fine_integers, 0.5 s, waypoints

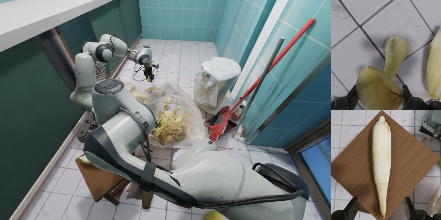R -181 -64 449, -12 23 -97, 89 45 0, 70. L 641 357 156, 1 2 -100, -22 -97 -2, 64. Camera -287 -389 983, 58 34 -74, 51 -86 0
-18079,-6448,44946,-15275,-24789,-2040,6973,64130,35672,15643,-31001,3477,-48,6428

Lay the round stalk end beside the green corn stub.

-18080,-6433,44971,-15291,-24790,-2039,6949,70240,43826,6909,-30998,5249,126,2426
